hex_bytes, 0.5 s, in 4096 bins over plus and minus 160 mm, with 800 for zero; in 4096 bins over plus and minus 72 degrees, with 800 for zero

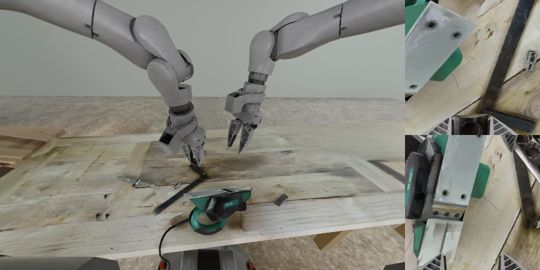R 130 332 436, -16 98 -10, -55 0 83, 47. L -26 372 405, 13 97 21, -86 0 52, 30. Base. Camera 611, 0 54 84, 100 -1 0

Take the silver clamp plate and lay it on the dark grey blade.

95D9347A480E8E27FA98B66157585C8997FFA7DD8D800800800
